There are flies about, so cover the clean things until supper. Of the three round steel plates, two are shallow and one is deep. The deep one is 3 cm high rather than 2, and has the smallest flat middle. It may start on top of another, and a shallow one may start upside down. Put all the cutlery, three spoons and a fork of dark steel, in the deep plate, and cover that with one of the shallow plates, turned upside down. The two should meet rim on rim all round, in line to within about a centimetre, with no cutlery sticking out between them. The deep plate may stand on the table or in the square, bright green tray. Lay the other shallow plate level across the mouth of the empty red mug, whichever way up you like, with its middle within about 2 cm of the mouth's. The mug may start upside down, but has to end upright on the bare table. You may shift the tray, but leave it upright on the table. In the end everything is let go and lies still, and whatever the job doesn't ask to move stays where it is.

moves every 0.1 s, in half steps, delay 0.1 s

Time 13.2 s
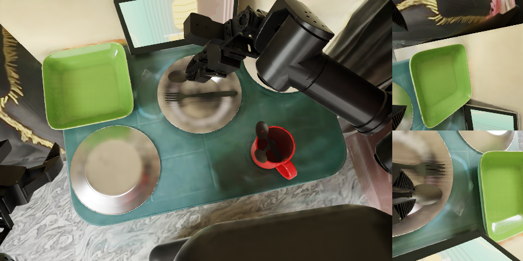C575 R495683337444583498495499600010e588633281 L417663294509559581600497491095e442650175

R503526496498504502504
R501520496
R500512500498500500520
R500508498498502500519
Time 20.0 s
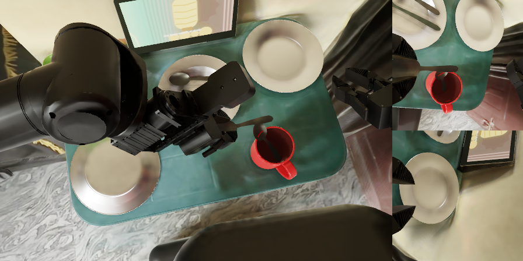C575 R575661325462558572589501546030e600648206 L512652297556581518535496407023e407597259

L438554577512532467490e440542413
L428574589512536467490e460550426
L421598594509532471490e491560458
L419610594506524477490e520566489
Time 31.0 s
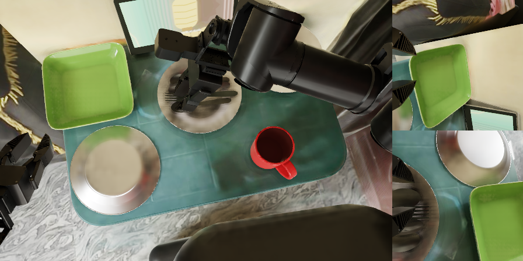C575 R489680320455587482492516598035e585623289 L417663294509558581600497492035e387570186

R609496506548492504495
R617506501554490505495
R624514498554490503493
R622512496555490501495
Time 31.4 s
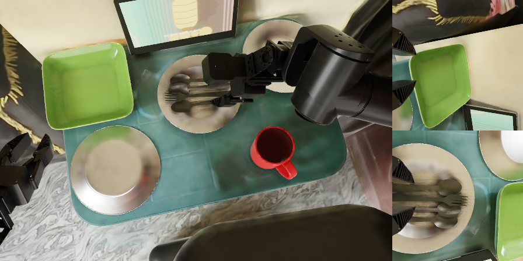C575 R511678324453587513487479597031e611620278 L417663294509558581600497492035e387570186

R624512498555492501494
R624514496554490503495
R626518497553490501494
R630520497551492498500
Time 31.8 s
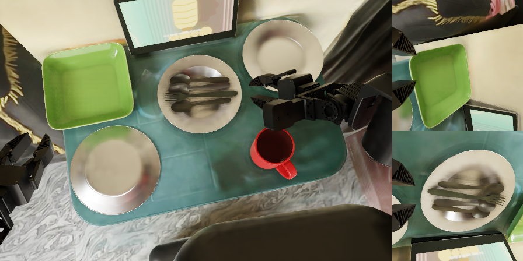C575 R536679326449573544482440578025e635607258 L417663294509558581600497492035e387570186

R630522499553494501500
R632526500551494500500
R626528497547494498500
R620526500545494497500
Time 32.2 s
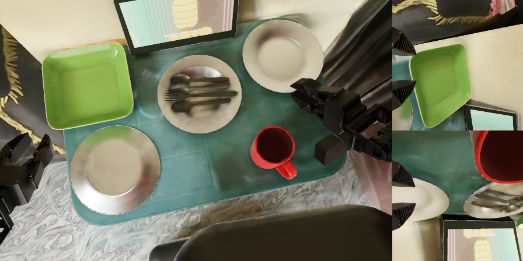C575 R560681328444548567481413546022e643592249 L417663294509558581600497492035e387570186

R585522498531496499500
R559518500517498497500
R522506500508498499500
R508506499
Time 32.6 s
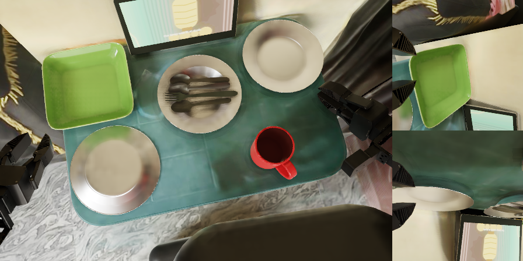C575 R575683328442534574479406527022e643591247 L417663294509558581600497492035e387570186

R500502498
hold
hold
R489516514
R476534533
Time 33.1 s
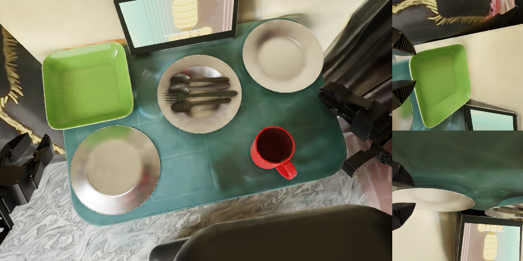C575 R575685328442534574479406527022e643593247 L417663294509558581600497492035e387570186

R471524540
R475510540
R478500537
R478498533
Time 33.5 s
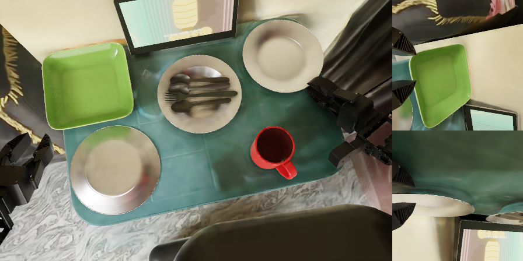C575 R570689335442534574479406527022e641601248 L417663294509558581600497492035e387570186

R491498517500502500479
R500498502500502500479
R502498498500500500486
hold
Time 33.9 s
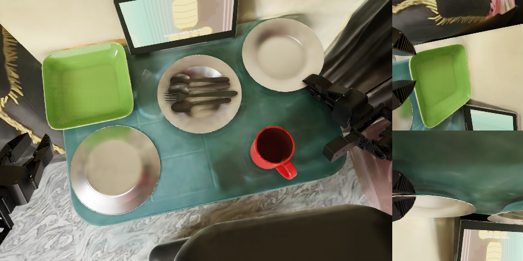C575 R568689337442535574479406527003e640604249 L417663294509558581600497492035e387570186

hold
R501496504
R501496504
R500496502
R500496502
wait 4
R498480498
R499460496
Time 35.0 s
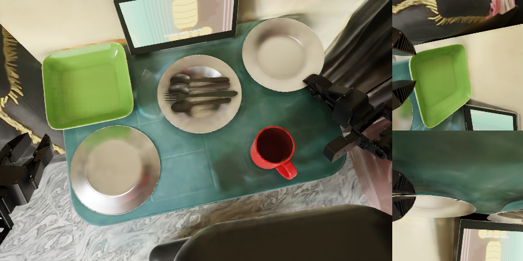C575 R568688337442534574479406527003e640602249 L417663294509558581600497492035e387570186

R490436460500494500498
R483424422498490502498
R477430395498488502498
R475440384496486501498
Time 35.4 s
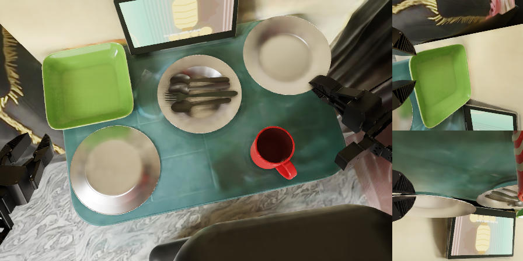C575 R567674328439533572478406525003e643588248 L417663294509558581600497492035e387570186

R475458372494486501498
R475464372496488501498
R473480368496490501498
R473488368496492501498
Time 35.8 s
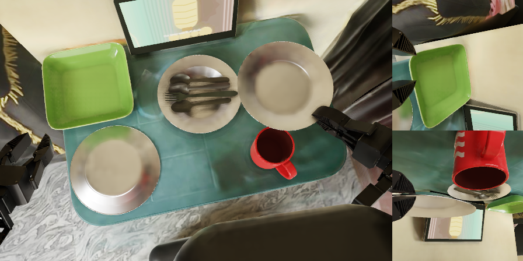C575 R562664304432533566477406524003e643571247 L417663294509558581600497492035e387570186

R479496373494494501498
R481500381494496501498
R488502415
R491504442
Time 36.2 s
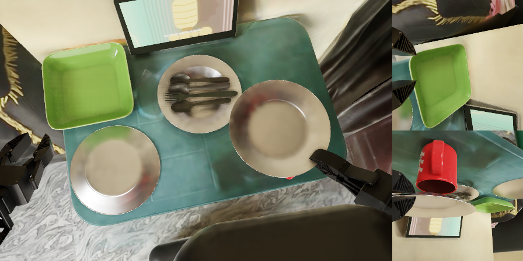C575 R557662281429533562476406524003e643569248 L417663294509558581600497492035e387570186

R496504473
R498504488
hold
hold
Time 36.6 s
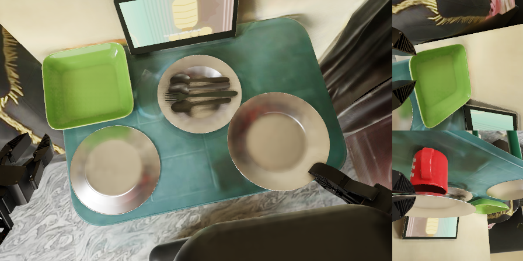C575 R556663276429534562477406525003e643571247 L417663294509558581600497492035e387570186

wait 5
R502510500
R502518500
R504524501
R502524500
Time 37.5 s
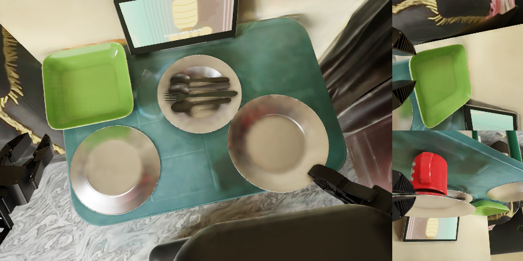C575 R557665276430534562477406525003e643573247 L417663294509558581600497492035e387570186

R504516501500500498518
R504504499500500498518
R502500500500500500515
R502500500500500500507
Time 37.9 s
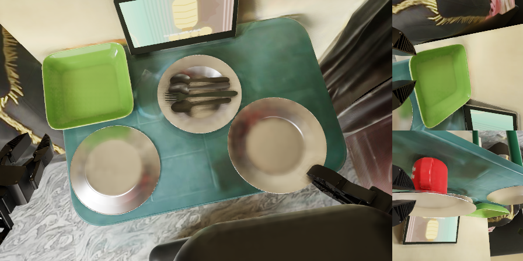C575 R557667276430534562476406525018e644575246 L417663294509558581600497492035e387570186

hold
hold
hold
R516500488 L534516506495518503500
R528498476 L567530513493534505500
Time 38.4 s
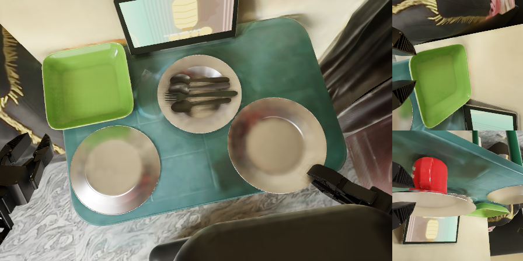C575 R557667275430534562477406525020e644575246 L418664294510559580599497489035e386571187

R538490464 L600540523493546505510
R543480459 L617548526491552507510
R534480467 L627550529491548507512
R522482479 L624546533495540505507
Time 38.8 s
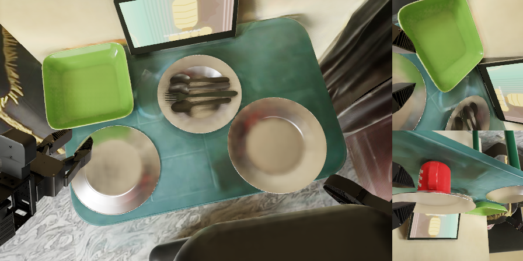C575 R565663268430534562476406525020e642569248 L442675298535566566589499454045e384585197

R510488491 L618542532497530504505
R503498494 L609540528498520502500
L577526523500512500500
L548516516
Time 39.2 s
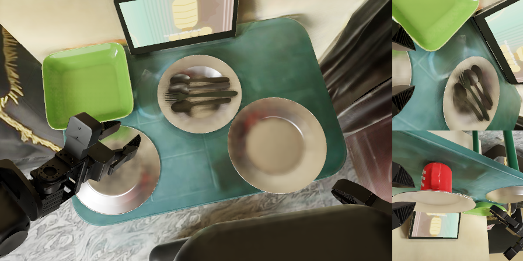C575 R567662267430535562476406525020e642566249 L463683303544568558580499440050e385602208

L517510507
L508502501e504514499
Le503510496
hold
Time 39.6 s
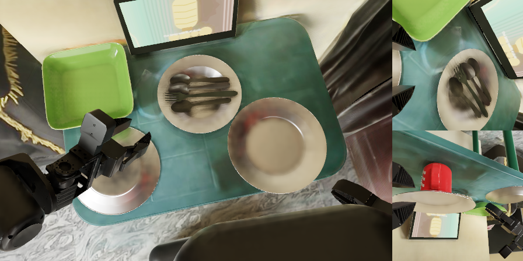C575 R567662267430535562476406525020e642566249 L465684304544568559580500440050e387606210

hold
hold
hold
hold
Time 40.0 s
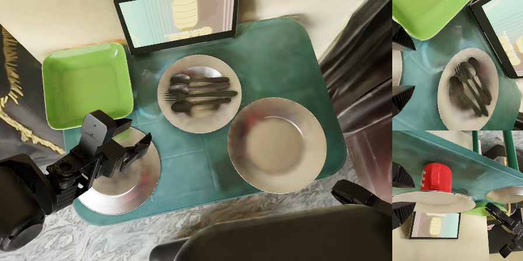C575 R567662267430535562476406525020e642566249 L465684304544568559580500440050e387606210

hold
hold
L500518500
L500536500
L493542491
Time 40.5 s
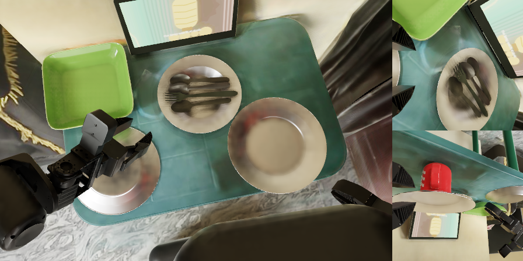C575 R566662267430535562476406525020e642566249 L466686304544568559580501440050e387607210

L490536484
L480520472
L472508463
L466500458
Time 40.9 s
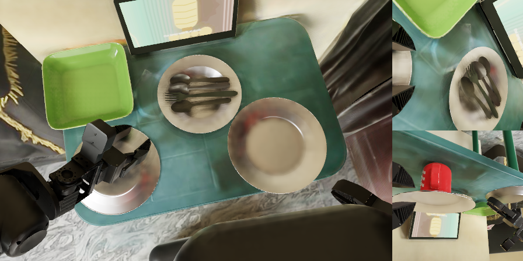C575 R566662267430535562476406525020e642566249 L462691300544568559580500440050e387606207

L469500456
L469502454
L469504454
L469506454
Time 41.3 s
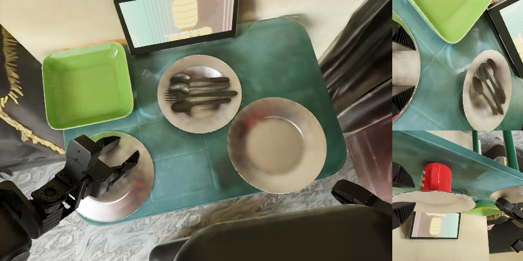C575 R566662267430535562476406525020e642566249 L457689293544567559580500440050e385599202

L469504456
L476506463
L484506475
L492506485
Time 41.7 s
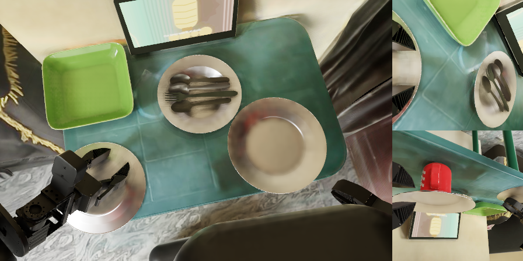C575 R566662267430535562476406525020e642566249 L452689287544567559580500440050e384593198

L495506491
L497506493
L497506493
L497506493
L497506493
L497506493
L497506493
L497506495
L497504495
L497504495
L499504496
L498504498
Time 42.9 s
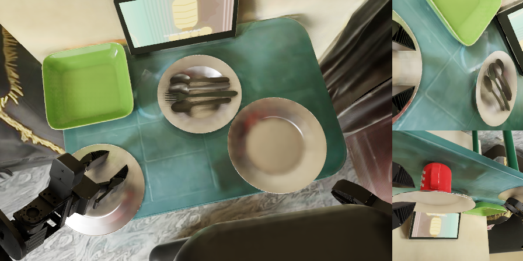C575 R566662267430535562476406525020e640563250 L452689286544567559580500440051e384591198

L498504498
L498504498
L498504498
L498504498
L498504498
L498504498
R509504532482500497505 L500486500
R518508564467498492505 L504468503
R517504604457496489511 L498454498517508517495
R516510624445496487509 L493442495539516533495
R505508639445494487515 L485452459544520538490
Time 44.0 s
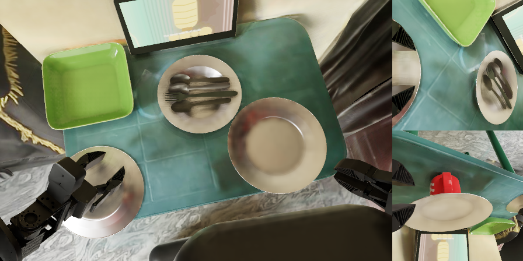C575 R570666279433557548472421554028e635552253 L450684284539568562577512438049e384586196

R497510641447494487511 L477460433546522540492
R479518636449494489516 L466472411546522542488
R466524632449496489512 L462478400546522542491
R452528616459498491517 L457494393545520544489
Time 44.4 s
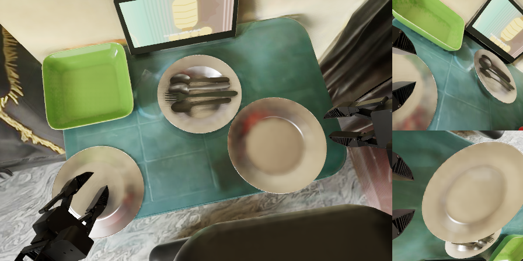C575 R569672304439578516463454581044e632552261 L443677271531553579555557439037e385575192

R461514577476498496512 L474502435524512524492
R456518570474500496508 L474508435522512524495
R467518549480500497500 L484494465523510518500
R443526559482498497500 L477522443524512524500
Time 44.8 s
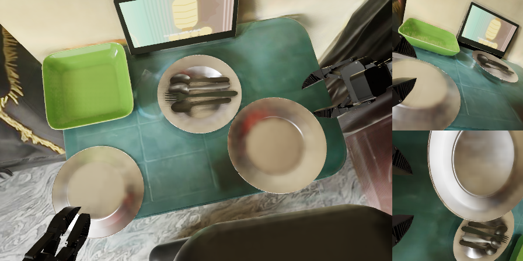C575 R560676321443582497461476589057e626567276 L435677254528542586532580450028e385575191

R425540562471498493500 L470524436544520538500
R397544572475496494500 L469554430542520541500
R394552563479498494500 L480566448538518539500
R399548548484500497500 L492552474530514525500
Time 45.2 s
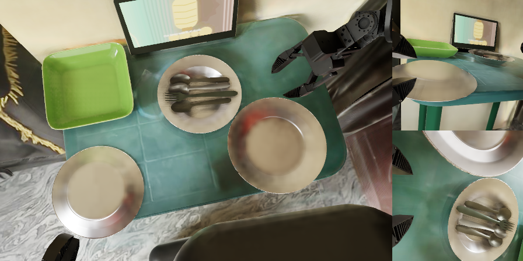C575 R546684332447583482460494591057e610573291 L430684243531525592505596472028e385586190

R401542544492500499500 L498538488518508515500
R430530529 L498516502509504508500
R452518518498500500500 L503502505
R482508509 L503496507
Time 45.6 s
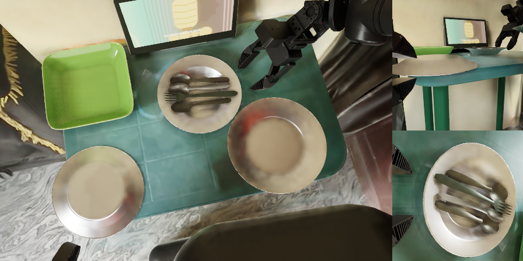C575 R529691338448582477459500591057e594584300 L429691240533519592493598483028e386597190

R491500505 L503496509
R497496504 L503496509
R497496504 L503496509
R497496504 L503496507
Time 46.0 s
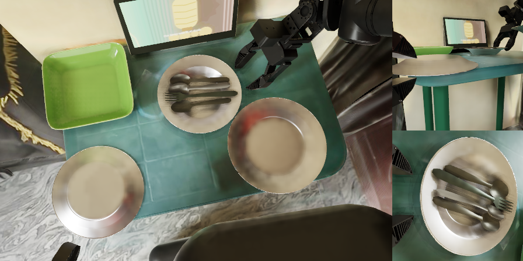C575 R528692339448582477460500591057e593585300 L429691240534518592493598483028e386597190

R497496504 L501498504
R497498504 L501498504
L501498504
hold
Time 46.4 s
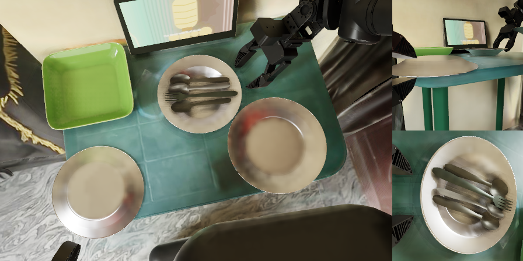C575 R528692339448582477460500592057e593585300 L429690240534518592494598483028e386597190

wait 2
L498500498
L497500493
L496502489
L494504487
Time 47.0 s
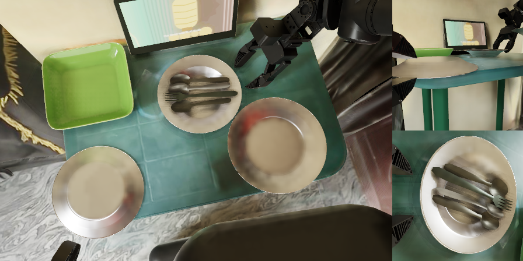C575 R528692339448582477460500592057e592585300 L429690240534517593494599484028e386597190

L494504487
L498504489
L497504491
L499504494
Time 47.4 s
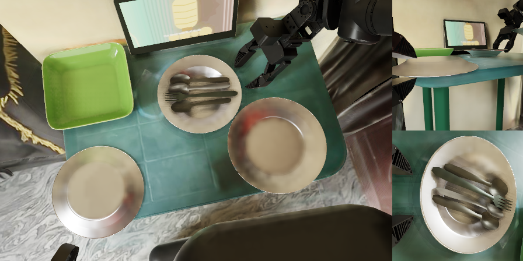C575 R527692339448582477460500592057e592585300 L428690239534517593494599484028e386597190

L499502494
L499502494
L499502496
hold
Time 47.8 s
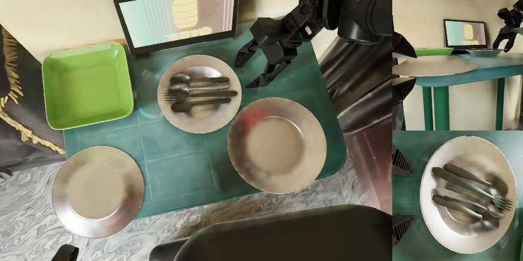C575 R527692339448582477460500592057e592585300 L428690239534517592494599484028e386598190

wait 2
L504512515
L509524530
L513516541
L513504541
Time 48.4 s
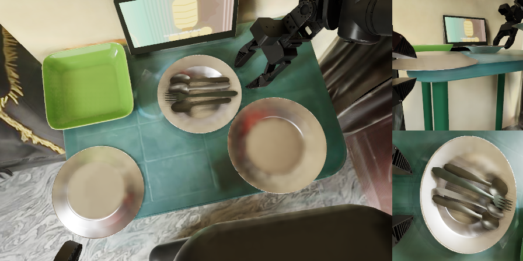C575 R527692339448582477460500592057e592585300 L429694241534518592494598483028e387600190

L514498539
L513496541
L508480528504500499494
L504466513507500497494
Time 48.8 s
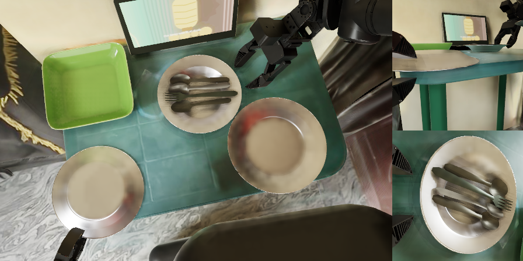C575 R527692339448582477460500592057e592585300 L432694248534518592494598483027e387600191

L501460504509500497489
L503458505511500496492
L505456507515500494488
L503456507517500495492
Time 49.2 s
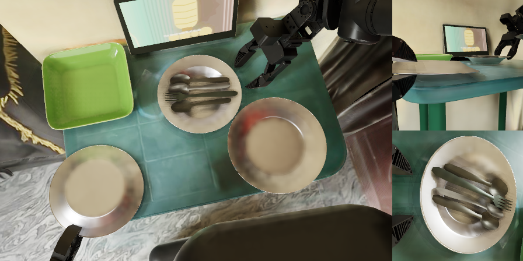C575 R527692339448582477460500592057e592585300 L432686249534511593496599490016e386598191

L505460509517500495485
L504462511517500495489
L505476509511500496495
L503492505
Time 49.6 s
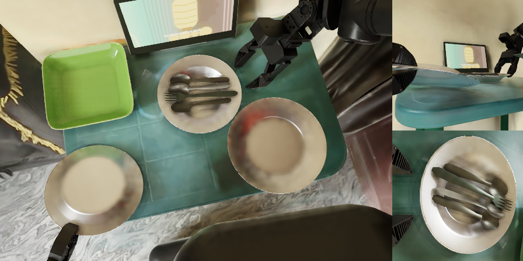C575 R527692339448582477460500592057e592585300 L432679250534500594500600500004e386598191

L501496504
L501498504
L501498504
L501498504
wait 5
L503478505500504500498
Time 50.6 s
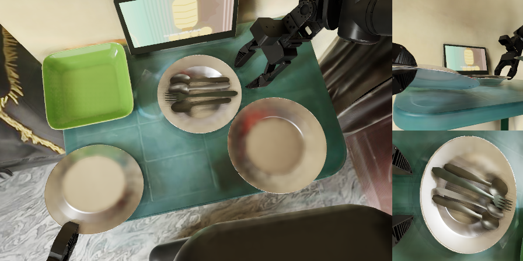C575 R527692339448582477460500592057e592585300 L433678251534498594501600501004e386597191

L507458509500508500498
L535446544502528500498
L562442577502548500498
L570444605506556501498
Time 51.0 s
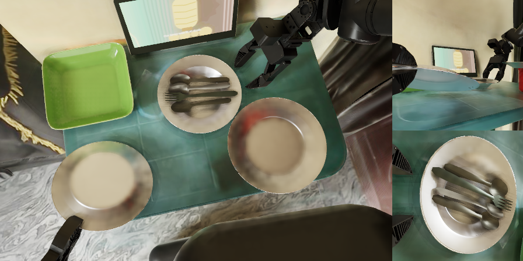C575 R527692339448582477460500592057e592585300 L438671256548500588501600499003e385591192

L573456611508556501498
L574472616508550501498
L574480616508544501498
L576488616506534499498
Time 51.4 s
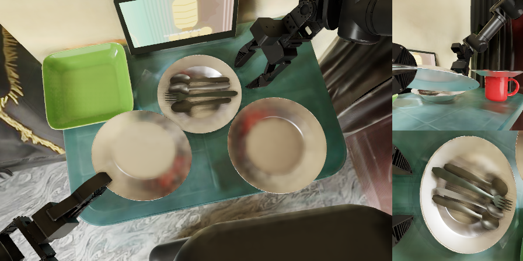C575 R527692339448582477460500592057e592585300 L455665276577499563502600500003e385595198

L575494620506526499498
L576498618506516501498
L574500618506510501498
L571498607e547574569
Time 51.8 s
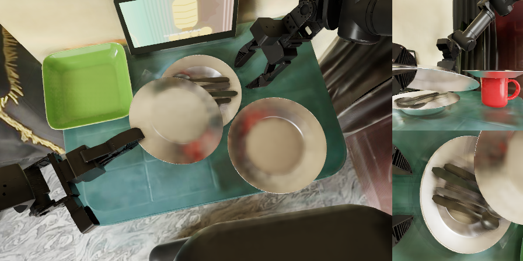C575 R527692339448582477460500592057e592585300 L471666299587498549501600502003e390613213

L566494600502498498498e549564561
L543494572
L529496543
L510496524
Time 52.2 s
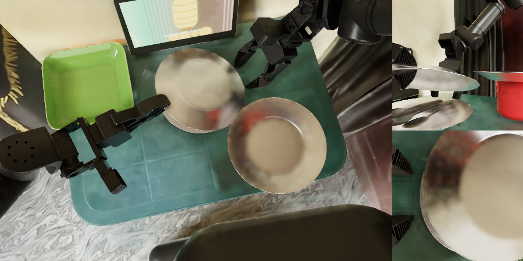C575 R527692339448582477460500592057e592585300 L483665316587497549502600503003e398624224

L503496509
hold
hold
hold
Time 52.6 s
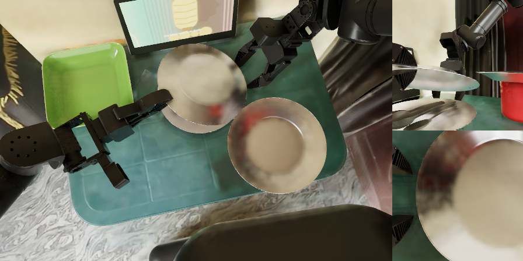C575 R527692339448582477460500592057e592585300 L484665318587496549502600504003e399625226

R492502497 L494512499500498498498
R485506495 L488524496499498496498
R481508493 L493534495
R483508493 L499534496
R490504496 L501520496498500500514
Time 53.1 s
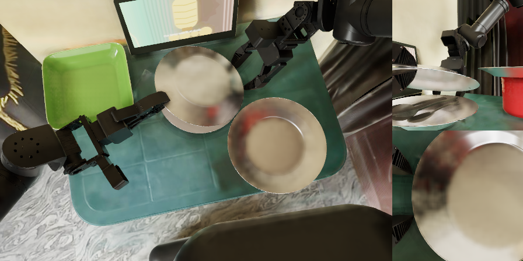C575 R524693339448582477460500592057e591586301 L482669318587495550504600504003e400626226

R496502497 L501510496498500500508
L501504496498500500505
L501504496
L501504496
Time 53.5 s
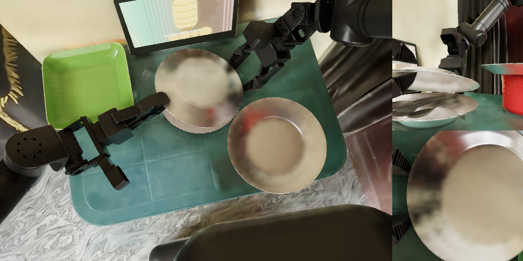C575 R524693338448582477460500591057e591586301 L482670318587495550504600503011e401627227

L501504496
L501518496491500515504
L499530496483500528500
L496528497483500532508
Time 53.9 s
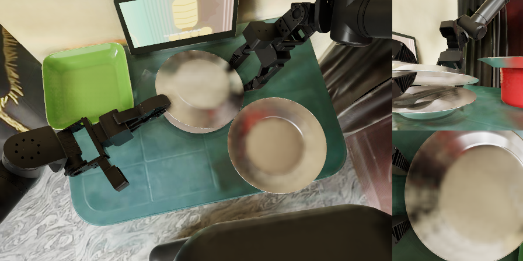C575 R524693338448582477460500592057e591586301 L482675317586508550494600496013e399625226

L496524501483500532506
L498524500483500532508
L498524500485500532506
L492516497490500521505
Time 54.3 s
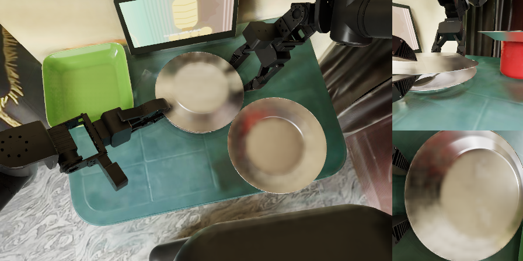C575 R524693338448582477460500592057e591586301 L481681316582532547473595484020e396621225

L488508496496500510500
L481508493
L479504490
L478502488
